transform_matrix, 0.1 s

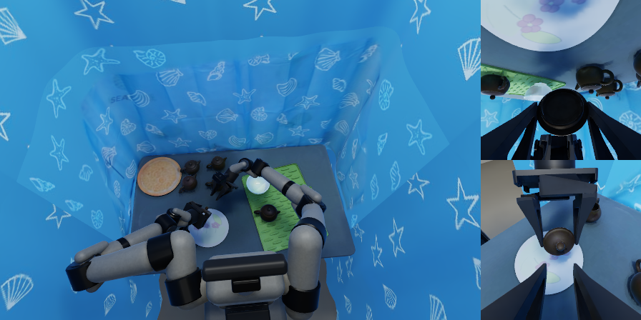R 379 97 164, -60 64 -48, 73 68 0, 29. L 329 148 126, 49 -44 -75, 67 74 0, 53. Camera -96 5 1268, 51 -2 -86, -7 -100 -2
right matrix: -0.331 0.731 -0.597 0.379 0.349 0.682 0.642 0.097 0.877 0.005 -0.481 0.164; gripper: 0.029
left matrix: -0.555 0.675 0.487 0.329 0.508 0.738 -0.445 0.148 -0.659 0.000 -0.752 0.126; gripper: 0.053

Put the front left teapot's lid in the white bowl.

right matrix: -0.338 0.720 -0.606 0.374 0.336 0.694 0.637 0.104 0.879 0.012 -0.477 0.159; gripper: 0.028
left matrix: -0.554 0.674 0.488 0.329 0.508 0.738 -0.444 0.148 -0.659 0.001 -0.752 0.126; gripper: 0.043
